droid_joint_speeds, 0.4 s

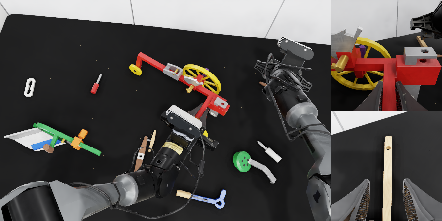R joints 11 120 -86 -50 32 72, 537 -287 58, 64 -28 -72, -40 -92 1, 34. L joints -57 116 -62 -44 -43 30, 383 -72 99, 86 -44 -26, -46 -89 0, 12. Camera 103 -8 800, 36 3 -93, 9 -100 0

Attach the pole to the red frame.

[0.01, 0.07, -0.04, -0.09, 0.00, 0.11, 0.65, 0.00, 0.00, 0.00, 0.00, 0.00, 0.00, 1.00]
